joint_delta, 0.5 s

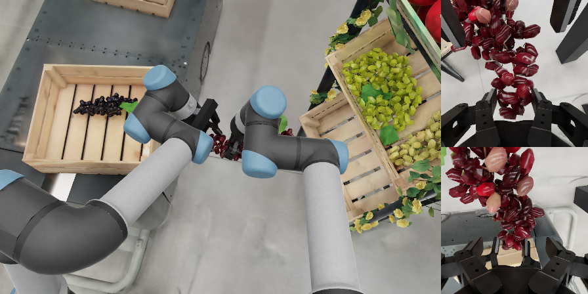R joints -174 -74 97 -116 -75 104, 566 7 802, 2 27 -96, -99 13 1, 85. L joints -198 -65 99 -125 -123 88, 579 63 738, -16 -53 -84, -96 28 0, 46. Camera 168 -42 1788, 35 7 -93, 20 -98 0

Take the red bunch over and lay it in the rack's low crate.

R507520516466499508501 L506502495508479506461
